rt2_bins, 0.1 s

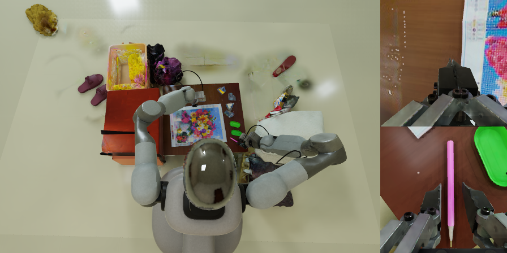R 351 -280 17, 25 39 -89, 84 -55 0, 23. L 635 8 38, 27 -23 -94, -96 -13 -24, 0. Camera -1 49 1401, 31 1 -95, 3 -100 0

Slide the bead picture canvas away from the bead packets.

0 128 127 128 128 128 128 193 127 128 123 128 128 128 255
